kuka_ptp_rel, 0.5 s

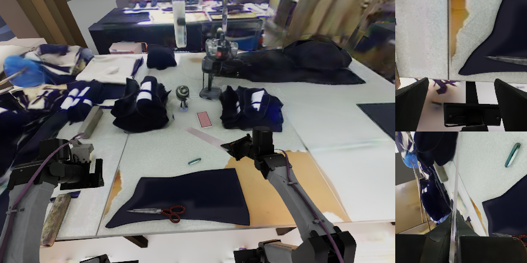R joints 4 78 69 -23 -20 77, 390 -189 278, 77 40 -49, -43 -24 -87, 2. L joints 11 77 89 -74 4 10, 269 354 251, 47 1 -88, 0 -100 -1, 84. Camera -48 -41 853, 68 -5 -73, -8 -100 -1

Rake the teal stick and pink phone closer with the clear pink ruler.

R: PTP_REL {A1 2.34, A2 26.03, A3 13.64, A4 19.26, A5 13.52, A6 9.25}
R: GRIP(0.0)
L: GRIP(84.7)
